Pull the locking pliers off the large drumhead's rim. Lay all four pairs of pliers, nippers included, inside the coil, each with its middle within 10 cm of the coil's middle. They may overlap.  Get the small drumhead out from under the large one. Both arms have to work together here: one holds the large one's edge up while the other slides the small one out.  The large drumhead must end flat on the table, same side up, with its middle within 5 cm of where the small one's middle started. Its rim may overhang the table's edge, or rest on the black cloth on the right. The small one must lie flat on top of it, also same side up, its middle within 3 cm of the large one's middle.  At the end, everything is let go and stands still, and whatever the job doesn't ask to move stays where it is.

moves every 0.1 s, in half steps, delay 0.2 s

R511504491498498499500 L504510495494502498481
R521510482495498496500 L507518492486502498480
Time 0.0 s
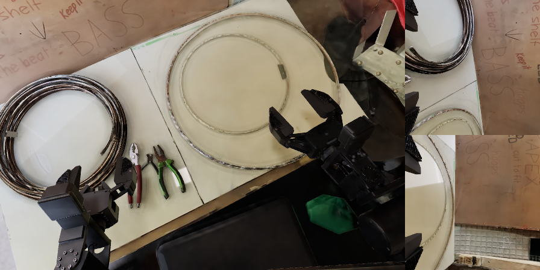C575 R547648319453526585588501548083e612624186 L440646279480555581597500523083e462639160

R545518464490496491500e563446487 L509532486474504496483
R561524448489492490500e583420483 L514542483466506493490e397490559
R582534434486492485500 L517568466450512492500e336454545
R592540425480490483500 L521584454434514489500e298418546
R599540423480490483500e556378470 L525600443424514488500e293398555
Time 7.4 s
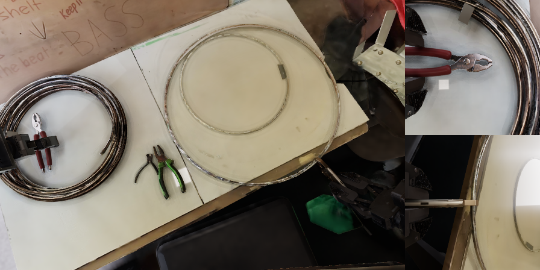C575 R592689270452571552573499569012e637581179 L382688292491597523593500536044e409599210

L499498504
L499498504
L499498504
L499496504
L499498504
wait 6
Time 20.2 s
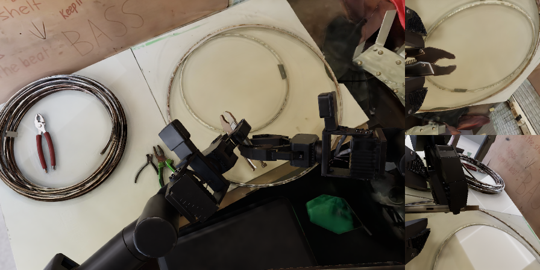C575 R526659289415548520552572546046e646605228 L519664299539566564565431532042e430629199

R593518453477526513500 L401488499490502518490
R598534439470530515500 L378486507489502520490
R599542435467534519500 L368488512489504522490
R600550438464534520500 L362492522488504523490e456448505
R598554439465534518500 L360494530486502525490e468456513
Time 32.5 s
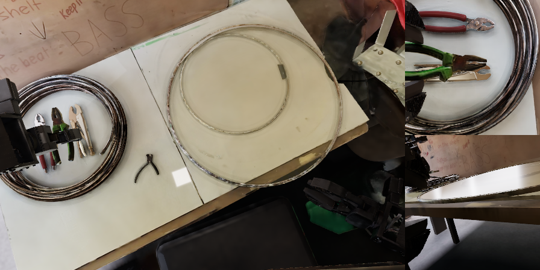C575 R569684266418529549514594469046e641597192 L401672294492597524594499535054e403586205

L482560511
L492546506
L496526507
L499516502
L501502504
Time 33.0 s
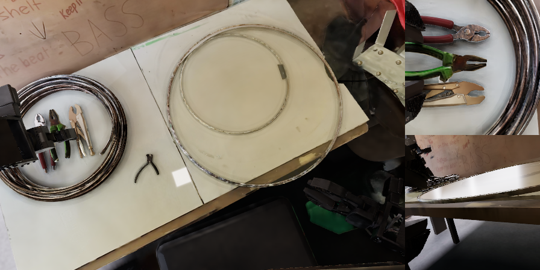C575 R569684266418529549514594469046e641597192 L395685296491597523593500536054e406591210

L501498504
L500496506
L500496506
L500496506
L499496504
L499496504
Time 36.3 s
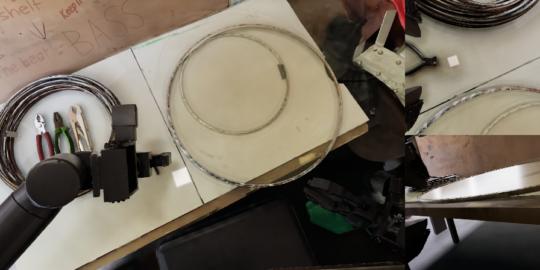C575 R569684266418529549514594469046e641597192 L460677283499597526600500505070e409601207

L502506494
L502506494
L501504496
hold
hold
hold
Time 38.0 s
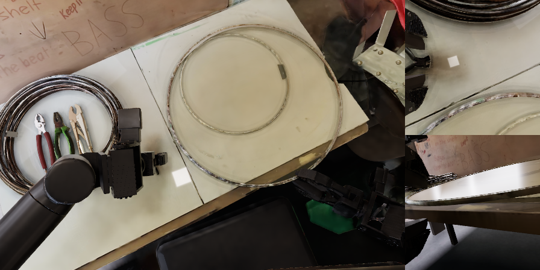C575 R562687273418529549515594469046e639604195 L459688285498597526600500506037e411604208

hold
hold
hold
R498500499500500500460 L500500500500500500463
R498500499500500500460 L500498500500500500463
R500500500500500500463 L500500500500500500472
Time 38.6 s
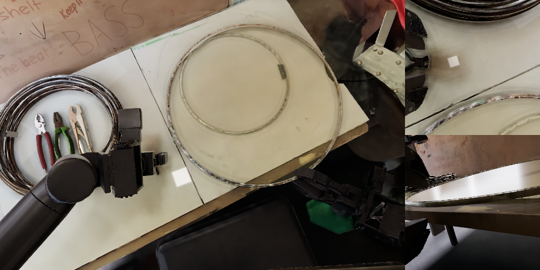C575 R562687273418529549515594469038e639604195 L459688285498597526600500506029e411605209

R500500500500500500482 L500500500500500500485
R500500500500500500489 L500500500500500500485
R500500500500500500489 L500500500500500500485
R500500500500500500489 L500498500
L500496500
R500496500 L497480501500498500490
R500492500 L493464502500496500490
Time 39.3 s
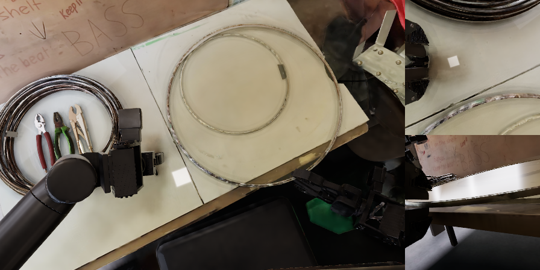C575 R562687273418529549514594469012e639604195 L459688285498597526600500507017e411604208

R497478503 L474436510502492501490
R496466505 L457418515502490501490
R492444512 L435412525502486501490
R487428519 L421414531502484501490
R481414525 L402432542504482501490
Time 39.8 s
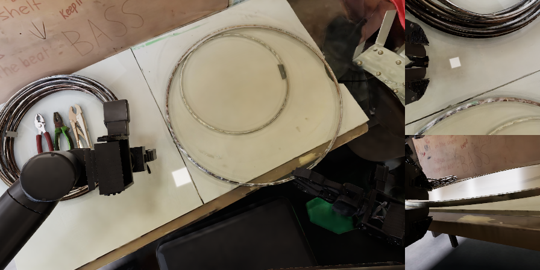C575 R560681274418529549514594468011e640601194 L453674286497597524599499513017e408599208

R478408529500498500491 L393450549504482501490
R474404534496498499492 L386474553501482503490
R472402535497498497492 L383488556502484501490
R469404538495498496493 L383502555502484501490
R468406540491498495493 L384508553502484501490
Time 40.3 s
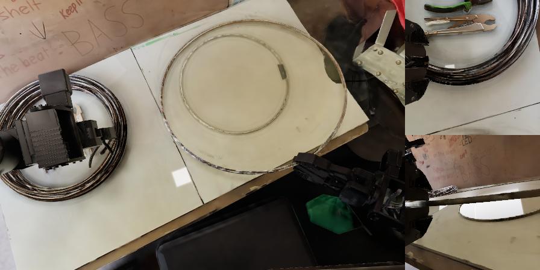C575 R555659282418532548515592465008e643593193 L426665297494597524596499527017e406591210

R467406544491498495493 L399524545500488500490
R465406543491498495493e515500530 L410538538499492502490
R464410545492498493494e514510540 L434554527e523514539
R465408550493498496494 L456560517e522520530
R466406552493498496494 L482554509
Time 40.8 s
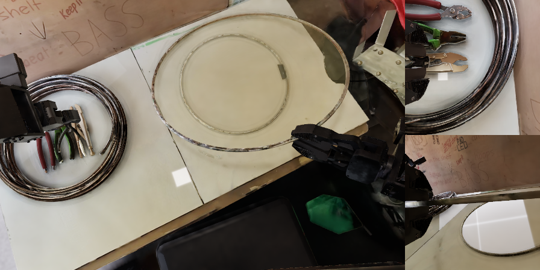C575 R547637293420542543520586453008e648590201 L402673308490597524593501536017e410591220

R469406551492498493494 L491544501
R471406551492498493494 L497528501
R472404554494498494494e480590607 L500516500
R475414551494498494494e444638608 L499506502
R471416550494500500494e431624623
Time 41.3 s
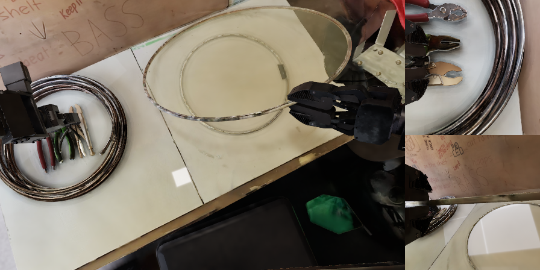C575 R541617305424553537527578444007e650597221 L399683309491597523593500536017e413594223

R474432536497498503494
R482454524
R492480512
R496490505e491510514
R497496501e491508508
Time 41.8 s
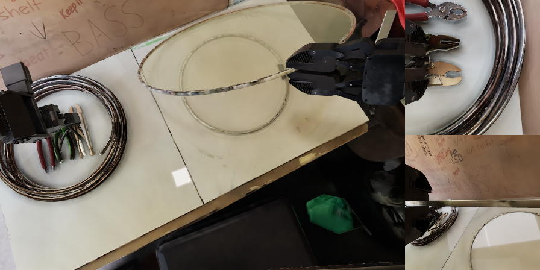C575 R537605313424555534527575440007e641614240 L399683309491597523593500536017e413594224

R499496502
hold
hold
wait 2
L500498500500500500521
L500498500500500500521
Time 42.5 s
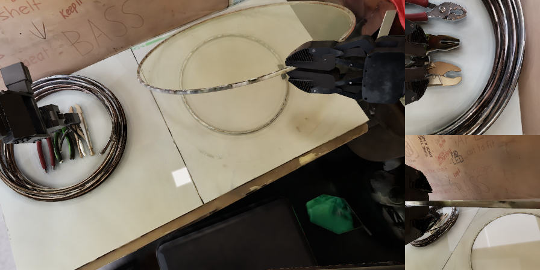C575 R537605313423555534527575440007e640615241 L399683309491597523593500536017e413594223

L502488501503500499518
L503478499503500499509
L512458495504502499500
L524444491506506500500
L549432484513512500500
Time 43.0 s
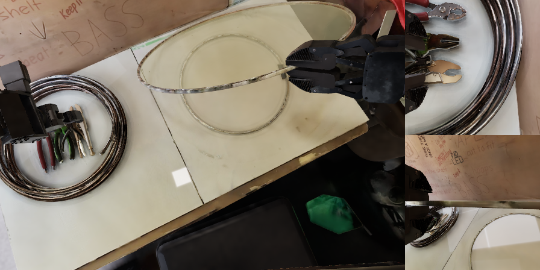C575 R537604313423554534527576440007e640615241 L401679309491596525594499535036e411593219

L564428477517516499500
L586438469521520499500
L595450466521520500500
L608476459521520500500e489512425
L614488461521520499500e495516431
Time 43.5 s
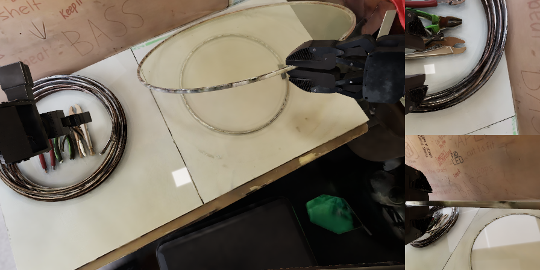C575 R537604313423554534527576440007e640615241 L419663304496591541598495521036e405592204

L617502458519522500500
L618508461521522500500
L618514467521520499500
L618518473520520498500
L618522494519522500500
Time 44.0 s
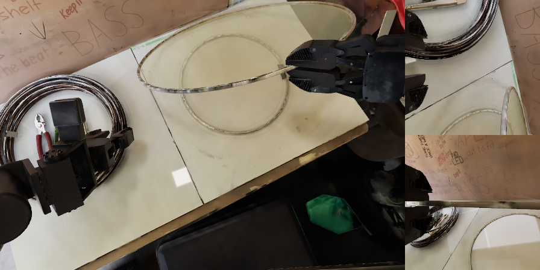C575 R537604313423554534527576440007e640615241 L448661296505580559600492502036e405597191

L618526511520522498500
L617530528520522498500e543578524
L616534538521520499500e551584531
L614534545521520499500
L612536545520520498500
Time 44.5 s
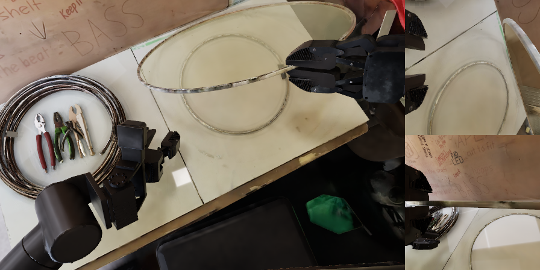C575 R537604313423554534527576440007e640615241 L477667302517567572598494482036e412610194

L610536549520520498500
L608536548519520500500
L599534557515516501500e574554545
L590528571513512500500e579548553
L575522587507506498500
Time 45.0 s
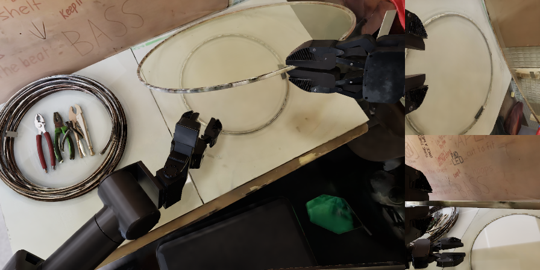C575 R537604313423554534527576440007e640615241 L505675316531553579593499464036e427625206

L565518597
L551508596
L544506586
L526506561
L518502542
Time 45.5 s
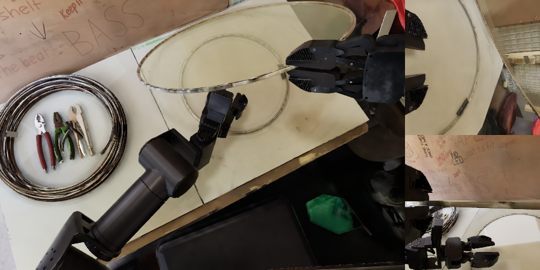C575 R537604313423554534527576440007e640615241 L521680338534551579592499461036e445630221

L506500519
L502498507
hold
hold
hold
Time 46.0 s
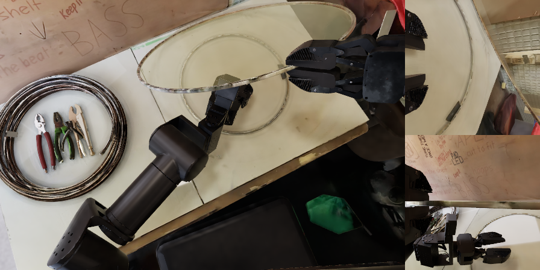C575 R537604313423554534527576440007e640615241 L523681343534551579592499461036e450630226

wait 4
L500506500502500501464
L500512500502500501464
L501522498500500500473
L501530496498500499491
L499530496
L499528496
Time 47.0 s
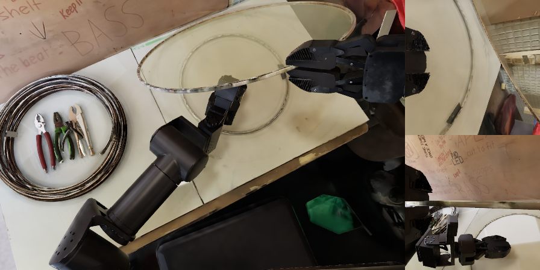C575 R537604313423554534527576440007e640615241 L523683344534550580592500461000e451630226

L501518496
L502514494
L500514494e494496504
L500514494e494494504
L497514491
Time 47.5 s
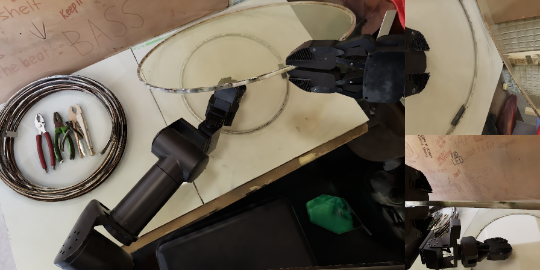C575 R537604313423554534527576440007e640615241 L524685344534549580592499462000e452630226

L493514489
L490514484
L490514480
L487514470
L486514466
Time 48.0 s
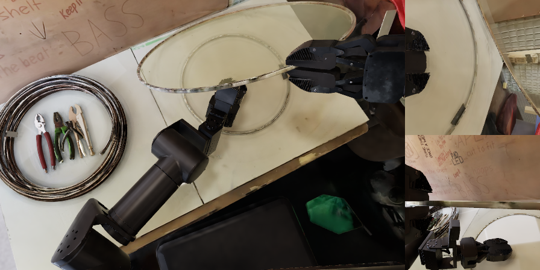C575 R537604313423554534527576440007e640615241 L523685343534549580592499461000e450630226

L486514464
L487514462
L486514460
L486514460
L489514463
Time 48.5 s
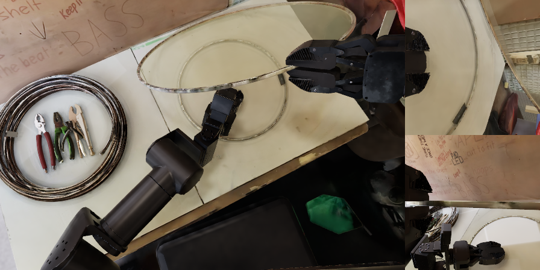C575 R537604313423554534527576440007e640615241 L520685336534549580592499461000e446631221

L490514467
L492514474
L494514479
L496514486
L497514489
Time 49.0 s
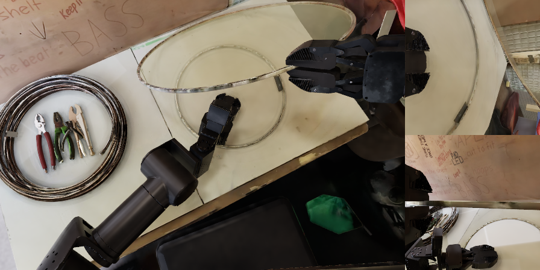C575 R537604313423554534527576440007e640615241 L519685330534549580592499461000e442631217

L497514491
L497514491
L497514491
L497514491
L497512491
L498512493
L498512493
L498512493
L498512493
L498512493
L498512493
L498512493
L498512493
L498512493
L495512488
L495512484
L492512474
L488512465
L485512457
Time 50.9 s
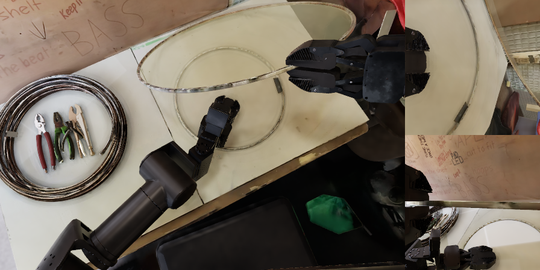C575 R537604313423554534527576440007e640615241 L518685328534549580592499461000e440631214

L484512453
L483512448
L483512448
L483512448
L484512451
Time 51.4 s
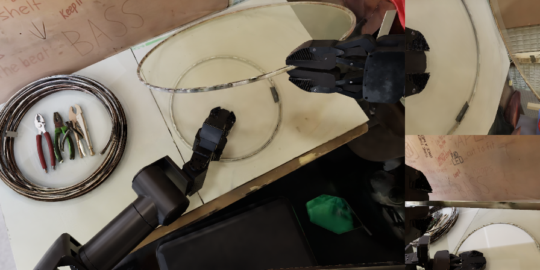C575 R537604313423554534527576440007e640615241 L514685318534549580592499461000e435630207

L484514451
L483514448
L483512448
L483514448
L483514448
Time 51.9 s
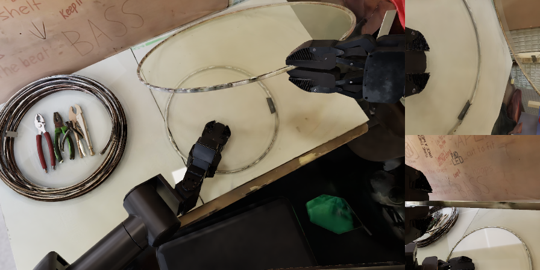C575 R537604313423554534527576440007e640615241 L510685307534549580592499461000e429629199

L483514448
L484514446e485492455
L484514446e487490456
L481514448
L479514449
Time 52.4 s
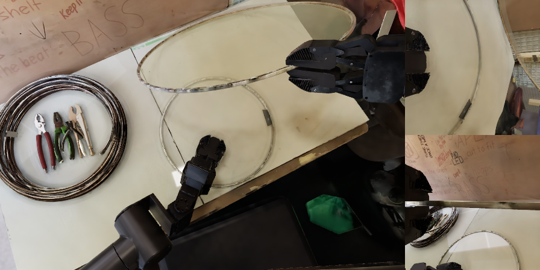C575 R537604313423554534527576440007e640615241 L507685296534549580592499461000e424626190

L481514448
L483514448
L483514448
L481514448
L482514446
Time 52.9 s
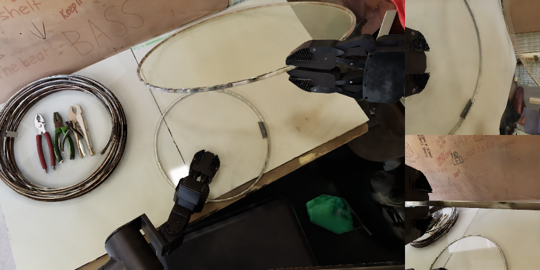C575 R537604313423554534527576440007e640615241 L503685286534548581592499461000e420621182

L484514446
L484514446
L482514446
L481514448
L483514448
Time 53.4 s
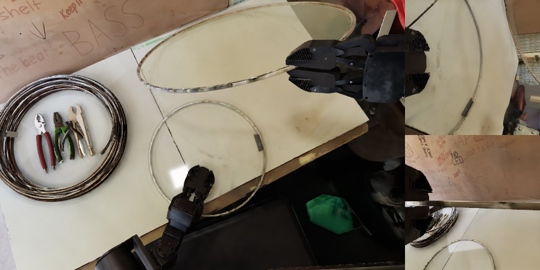C575 R537604313423554534527576440007e640615241 L499685274534548581592499461000e416616175

L485504455
L486494460
L490480474
L496468486
L502464501
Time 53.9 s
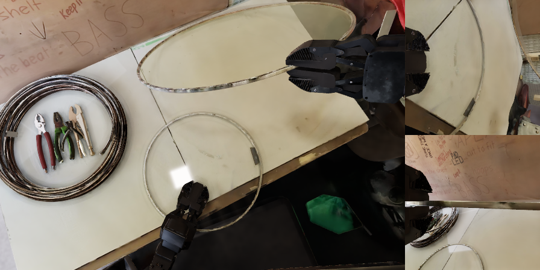C575 R537604313423554534527576440007e640615241 L495685264534551579592499461000e413610170

L503470505
L499480508
L498484512
L498488512
L500488513e504502493
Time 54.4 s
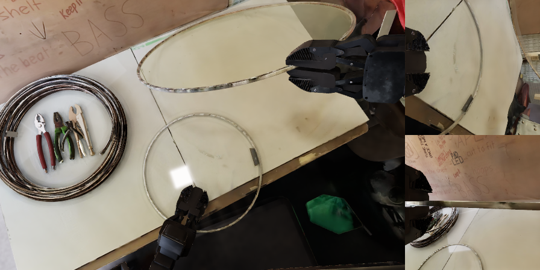C575 R537604313423554534527576440007e640615241 L495681263534552579592499461000e411606169

L501488511
L503488509
L502492507
L501494504
hold
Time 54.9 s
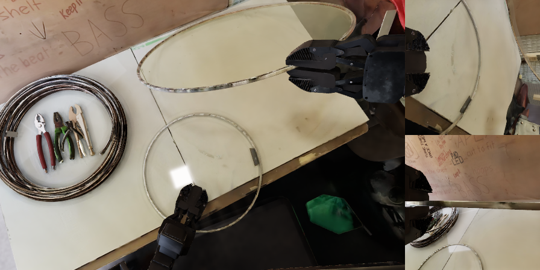C575 R537604313423554534527576440007e640615241 L495680264534551579592499461000e412606168

hold
hold
hold
L504498495499498496540
L506494489497496489540
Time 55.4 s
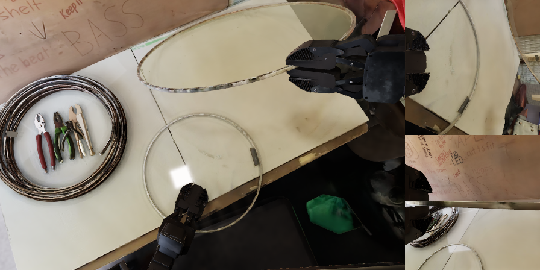C575 R537604313423554534527576440007e640615241 L495679264534550580592499461000e412606168

L509490478495488477537
L510486470493484470520
L516488457488480460509
L518486451488476454500
L520494444486476451500
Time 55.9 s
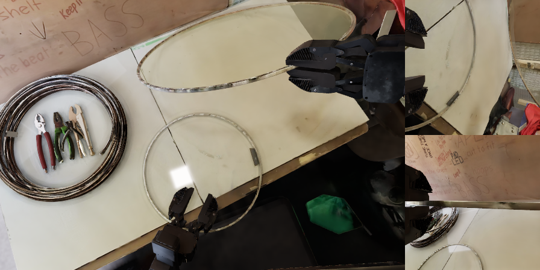C575 R537604313423554534527576440007e640615241 L498674260536545582593476472043e413606164

L523500442486476451500
L523506442486476451500
L524510440487476449500
L522514440486476451500
L524512440486476451500
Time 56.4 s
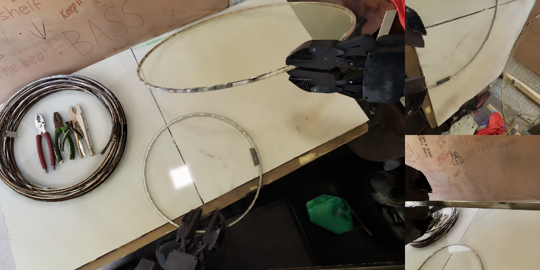C575 R537604313423554534527576440007e640615241 L503672247536536586576435496043e419609156

L525512443486476451500e546520456
L525514443486474451500e548518455
L518522451486474451500
L517530461488476452500
L512542477488476452500
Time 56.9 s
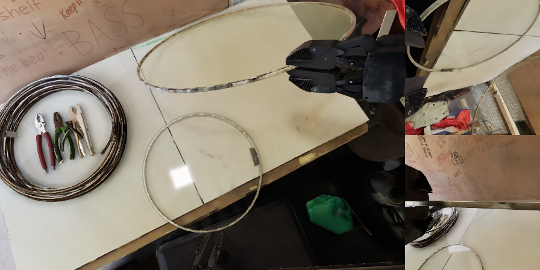C575 R537604313423554534527576440007e640615241 L509674235532530590542411515043e428614148

L511550485488476452500
L508550501490480461500
L506546515490484467500
L503534530494488479500
L502524539497492489500
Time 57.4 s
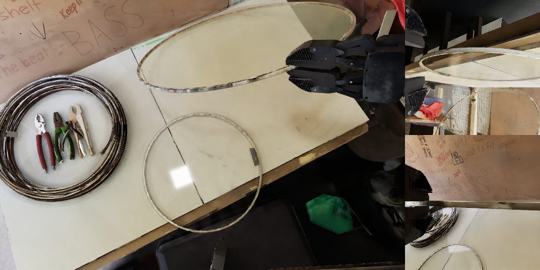C575 R537604313423554534527576440007e640615241 L512686232524527593495404529044e437620146

L502512539500498494500
L500508534
L498506525e508506501
L499504515e509504497
L499502504
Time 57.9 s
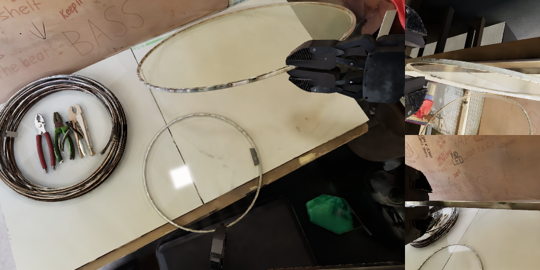C575 R537604313423554534527576440007e640615241 L513689240523526594489405529044e440624148

hold
hold
hold
L501502498500500500460
L501502498500500500460
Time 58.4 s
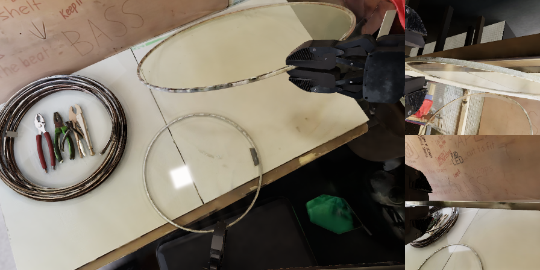C575 R537604313423554534527576440007e639615241 L513689241523526594489405529044e440624148

Re475528507 L500502500500500500465
Re466538508 L500500500500500500483
R494498498 L498504499499500502489
L500502500499500502489
L501502498500500500489
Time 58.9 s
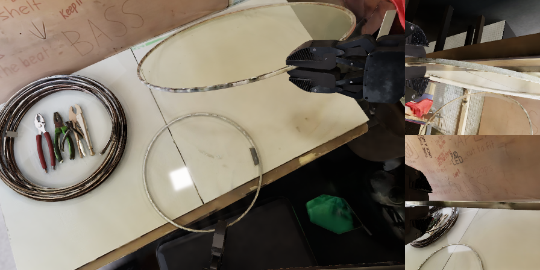C575 R537604313423554534527576440007e636619241 L513689241523526594489405529013e440624148

hold
L498500499
L500498500
Re475526507 L497482497502500501490
Re470530507 L494464494506500502490
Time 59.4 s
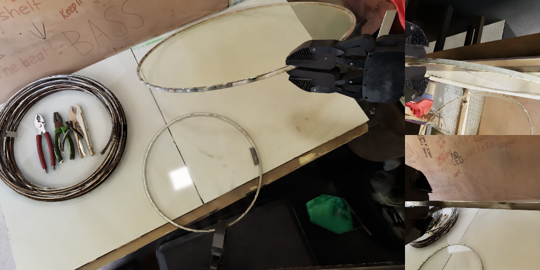C575 R537604313423554534527576440007e635620241 L513689241523526594489405529013e440623147

L483440486513500504490
L475424479517500506490
R504512493 L453422470521500507491
R509522486e480528466 L436422464525500508493
R514544471e475532427 L412438459524500510495
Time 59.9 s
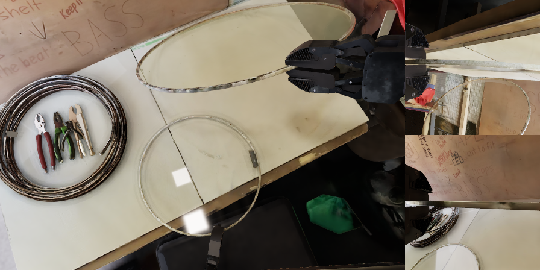C575 R537605313423554534527576441007e632623238 L507674237522515596493402517007e434617145

R517560459 L402448460523500507495e442428496
R522578451500502500495 L392468456515500507495e440422504
R526592445 L393474455511500506495
R528602446498502499495 L404482458505502504495
R529606450 L419488463
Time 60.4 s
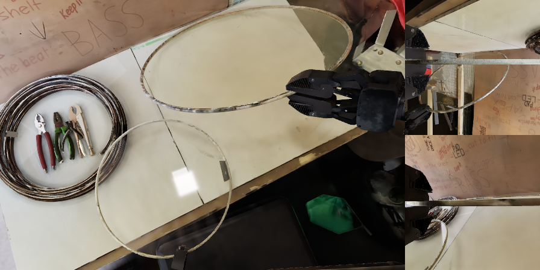C575 R540619303422552536526579444007e628626216 L481663226520501598499400501007e421601145

R528610454 L444492473
R524612457496502499494 L463494484
R521614461e505458445 L484492493
R519616462496502499493e516458463 L496494499
R516622463 L502494501
